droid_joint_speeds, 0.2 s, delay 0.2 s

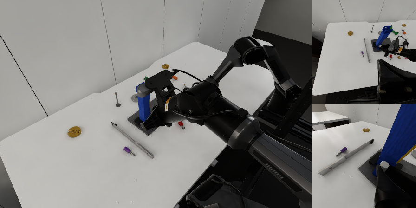R joints 50 135 -69 7 -32 -8, 373 115 50, 61 63 -48, 73 -68 2, 15. L joints -11 45 -41 0 49 -5, 222 257 292, 65 -9 -76, -11 -99 3, 0. Camera -30 517 686, 50 -52 -69, -72 -69 0

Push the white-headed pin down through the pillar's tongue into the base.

[0.00, 0.01, -0.01, 0.02, -0.01, -0.01, 1.00, 0.00, 0.00, 0.00, 0.00, 0.00, 0.00, 1.00]
